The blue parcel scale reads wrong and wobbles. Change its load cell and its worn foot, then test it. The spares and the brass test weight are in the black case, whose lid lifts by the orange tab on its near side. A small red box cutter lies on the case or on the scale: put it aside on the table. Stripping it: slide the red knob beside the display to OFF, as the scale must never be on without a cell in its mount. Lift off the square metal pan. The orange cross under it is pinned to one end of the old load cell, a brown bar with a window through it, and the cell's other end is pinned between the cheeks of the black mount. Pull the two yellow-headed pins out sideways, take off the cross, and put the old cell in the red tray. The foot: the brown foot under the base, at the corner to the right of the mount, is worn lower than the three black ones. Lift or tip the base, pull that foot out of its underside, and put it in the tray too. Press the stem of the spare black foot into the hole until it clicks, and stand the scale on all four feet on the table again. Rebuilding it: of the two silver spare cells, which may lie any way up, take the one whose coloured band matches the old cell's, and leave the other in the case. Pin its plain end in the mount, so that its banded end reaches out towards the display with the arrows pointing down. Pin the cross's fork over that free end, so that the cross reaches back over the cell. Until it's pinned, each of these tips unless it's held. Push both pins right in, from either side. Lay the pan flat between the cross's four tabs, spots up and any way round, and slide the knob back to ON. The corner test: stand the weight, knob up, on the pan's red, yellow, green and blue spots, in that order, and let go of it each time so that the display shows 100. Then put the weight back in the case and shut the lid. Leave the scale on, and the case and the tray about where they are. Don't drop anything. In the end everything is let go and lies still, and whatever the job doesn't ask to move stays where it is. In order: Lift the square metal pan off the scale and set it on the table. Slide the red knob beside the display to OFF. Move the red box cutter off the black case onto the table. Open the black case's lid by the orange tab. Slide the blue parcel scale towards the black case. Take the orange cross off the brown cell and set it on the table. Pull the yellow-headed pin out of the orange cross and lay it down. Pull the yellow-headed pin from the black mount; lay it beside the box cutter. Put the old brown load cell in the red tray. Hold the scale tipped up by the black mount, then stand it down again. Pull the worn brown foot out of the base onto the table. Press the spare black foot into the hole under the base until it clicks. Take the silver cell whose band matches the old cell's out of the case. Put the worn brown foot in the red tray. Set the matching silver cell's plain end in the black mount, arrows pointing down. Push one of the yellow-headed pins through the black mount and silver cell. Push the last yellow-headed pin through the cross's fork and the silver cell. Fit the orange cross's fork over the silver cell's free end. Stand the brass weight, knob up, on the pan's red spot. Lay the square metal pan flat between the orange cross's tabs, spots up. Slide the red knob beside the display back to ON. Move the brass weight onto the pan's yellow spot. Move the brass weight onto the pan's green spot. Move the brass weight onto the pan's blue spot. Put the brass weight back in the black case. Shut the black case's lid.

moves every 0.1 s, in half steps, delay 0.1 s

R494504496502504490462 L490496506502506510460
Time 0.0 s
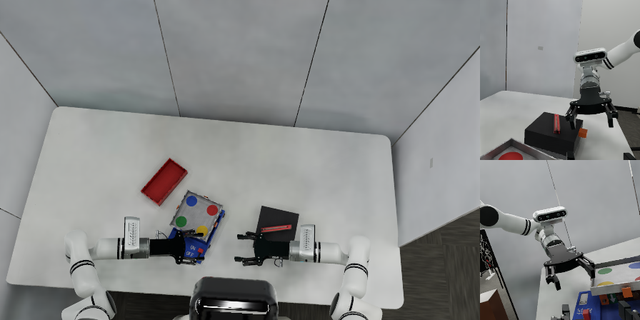C568 R500793305401514507510524596062e566750260 L475792305597524508510495401062e419747259

R488510491503506478462 L481492513505512522460
R475514479503508474475 L471488519507516530469
R471514479503510470493 L467488519507518532488
R471516489503514468500 L465486524507518534500
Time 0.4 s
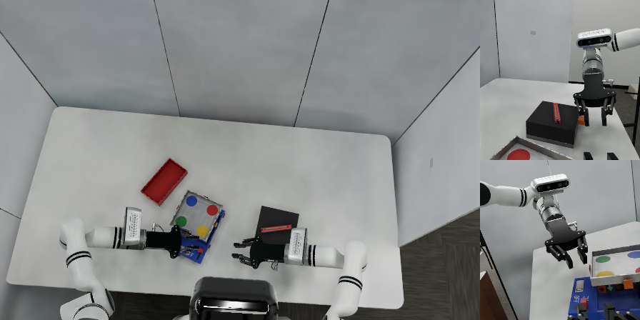C568 R497796302405531510517520597025e560754247 L471791307592539501502498400021e418746262

R476520495505516466500 L465486524507518534500e469474531
R472526499505514466500 L465488524509520534500e465470534
R470530501505514466500 L461490528509518534500
R468532505506512464500 L461494528510518536500
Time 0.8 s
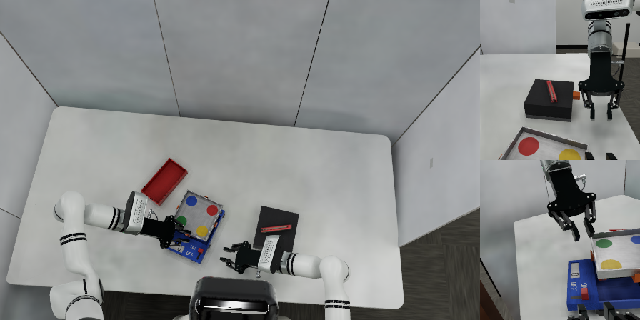C568 R489800300417553519530512595025e559755233 L464788311579560492488502401019e413741268

R468528505506512466500e508498492 L463498526508518536500
R484514507505508480500e520498503 L479500517505510520500
R496512508505504486500 L479500517507512520500
R492516506503504484500 L471504517505514528500e487470529
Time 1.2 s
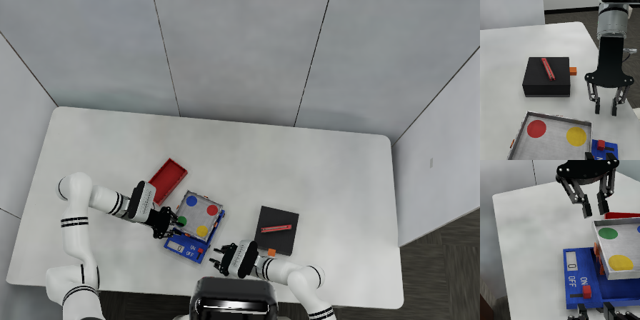C568 R484805301431567526538503593025e560754231 L459788316564575487477503403019e412736276

R484504503502502490500 L479498517505510520500e485472523
R494500504e523500517 L479498517507508516500
Re535498516 L481502515505508516500
R506500502 L485500515503508516500
